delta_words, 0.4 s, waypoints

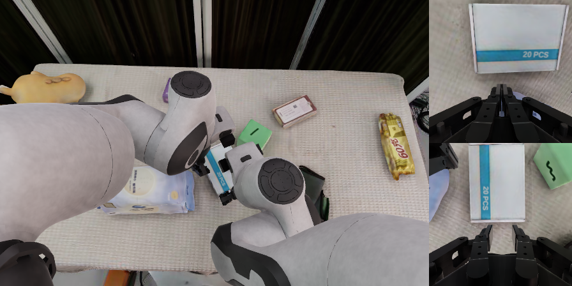R 77 780 179, -8 98 18, 91 0 42, 28. L -39 787 245, -2 99 -13, 42 -11 -90, 1. Camera 843, 1 93 36, 100 -1 0

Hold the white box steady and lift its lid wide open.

R down 2 ccw 1 close 1 L down 1 near 2 tipaway 0 close 1
